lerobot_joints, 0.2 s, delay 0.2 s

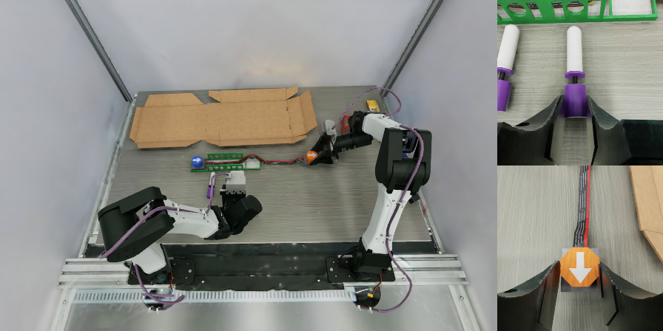R joints -6 123 87 -64 -64 -101, 383 -203 58, 1 90 -43, 100 -1 -2, 38. L joints -64 94 32 13 -55 -40, 252 85 24, 89 3 -45, 1 -100 -4, 22. Camera -112 24 853, 50 1 -87, -1 -100 -2
{"right_j1.pos": -5.9, "right_j2.pos": 123.3, "right_j3.pos": 86.6, "right_j4.pos": -64.3, "right_j5.pos": -64.1, "right_j6.pos": -101.3, "right_grip.pos": 41, "left_j1.pos": -63.8, "left_j2.pos": 94.4, "left_j3.pos": 31.8, "left_j4.pos": 13.4, "left_j5.pos": -54.7, "left_j6.pos": -40.2, "left_grip.pos": 23}

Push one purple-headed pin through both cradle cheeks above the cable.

{"right_j1.pos": -5.9, "right_j2.pos": 123.3, "right_j3.pos": 86.6, "right_j4.pos": -64.3, "right_j5.pos": -64.1, "right_j6.pos": -101.3, "right_grip.pos": 0, "left_j1.pos": -64.0, "left_j2.pos": 93.2, "left_j3.pos": 30.9, "left_j4.pos": 17.9, "left_j5.pos": -56.4, "left_j6.pos": -38.2, "left_grip.pos": 0}
